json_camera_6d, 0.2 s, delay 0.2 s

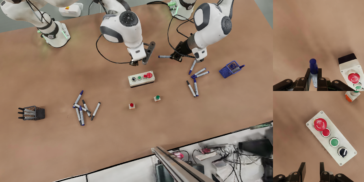R 8 -181 850, 11 27 96, -41 89 -20, 30. L 229 -220 875, -39 15 91, -23 94 -25, 15. Camera 951, 0 -27 -96
{"right": {"position": [0.008, -0.181, 0.850], "rotation": [0.907, 0.366, -0.209, -0.407, 0.890, -0.205], "gripper": 0.030}, "left": {"position": [0.229, -0.220, 0.875], "rotation": [0.895, 0.300, 0.331, -0.225, 0.943, -0.246], "gripper": 0.015}}

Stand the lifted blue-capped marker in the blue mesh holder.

{"right": {"position": [-0.036, -0.142, 0.847], "rotation": [0.859, 0.472, -0.199, -0.503, 0.850, -0.158], "gripper": 0.030}, "left": {"position": [0.279, -0.221, 0.864], "rotation": [0.939, 0.262, 0.221, -0.209, 0.949, -0.236], "gripper": 0.000}}
